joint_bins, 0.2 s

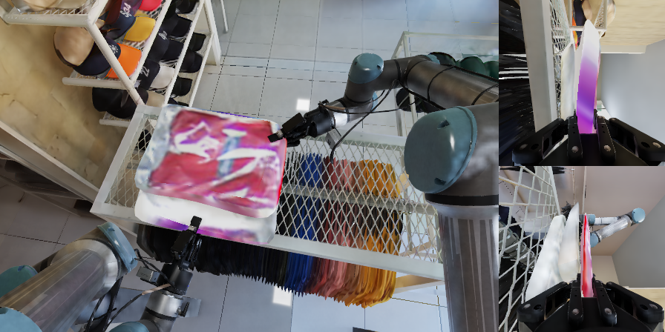R joints 106 -31 63 -25 -18 -98, 472 56 98, -56 83 4, 1 -4 100, 22. L joints -47 -61 155 -91 -37 -92, 226 218 68, 98 -17 3, -3 0 100, 32. Camera 59 1 782, 43 14 -89, 16 -98 -8

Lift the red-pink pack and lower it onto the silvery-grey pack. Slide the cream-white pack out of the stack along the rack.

128 126 126 138 128 123 0 128 128 128 128 128 128 0
